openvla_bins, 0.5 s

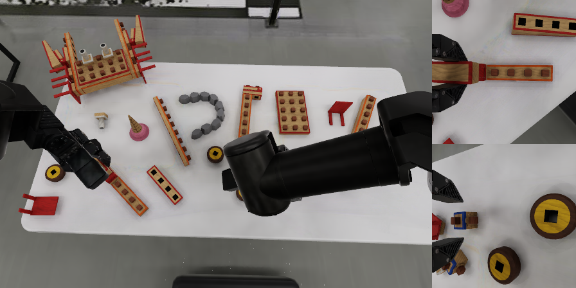R 217 109 698, 49 29 82, -11 -91 39, 55. L -319 64 692, 0 39 92, -69 67 -28, 31. Camera 740, 0 -39 -92

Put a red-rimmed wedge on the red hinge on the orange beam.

128 128 128 128 128 128 133 129 132 133 131 125 130 1
